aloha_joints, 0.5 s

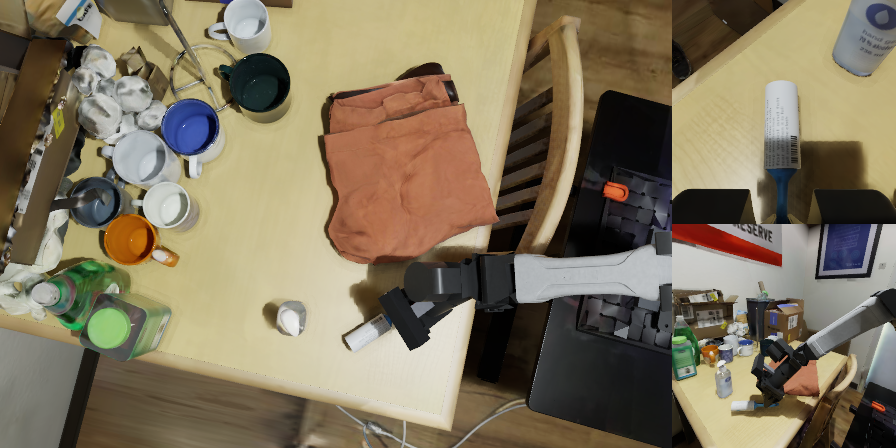R joints 16 121 77 -10 -19 -23, 449 171 33, 43 47 -77, 72 -69 -2, 8. Camera 577 186 1150, 3 -11 -99, -97 -25 0
[0.283, 2.104, 1.336, -0.183, -0.331, -0.410, 0.11]

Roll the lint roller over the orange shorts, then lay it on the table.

[0.294, 2.112, 1.303, -0.142, -0.302, -0.383, 0.00]
